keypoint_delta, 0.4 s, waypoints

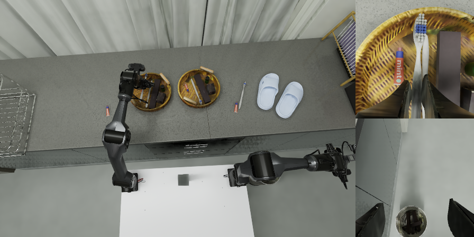R 665 868 99, 66 74 10, 15 0 -99, 60. L -218 917 523, 8 91 42, 99 -2 -15, 9. Camera 1017, -3 94 33, 100 3 0

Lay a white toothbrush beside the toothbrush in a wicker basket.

R499499499502500497500501505 L498514504489500501503500499
